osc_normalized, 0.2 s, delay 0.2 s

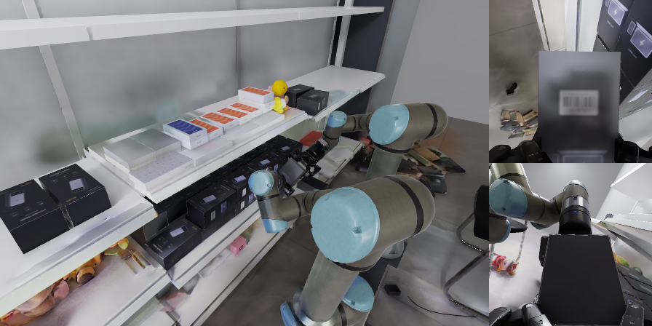R 388 -86 212, 8 99 -15, 90 -1 43, 70. L 398 -13 193, 24 -82 -52, 90 -1 43, 70. Camera -66 779 830, 55 -65 -52, -76 -65 0

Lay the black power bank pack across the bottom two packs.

[0.000, 0.000, 0.000, 0.000, 0.000, 0.000, 0.34, 0.000, 0.000, -0.002, 0.000, 0.000, 0.000, 0.32]
